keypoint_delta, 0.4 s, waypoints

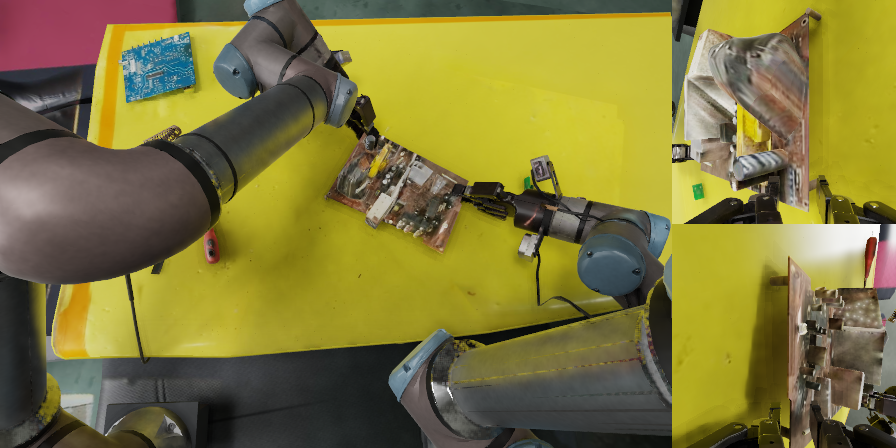R 266 708 265, -76 49 43, -50 -86 10, 26. L 77 704 396, 60 70 -40, -54 72 44, 33. Camera 748, 2 96 27, 100 -2 0

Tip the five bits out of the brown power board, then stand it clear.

R500500501487478501513524496 L500501499517476486481524515
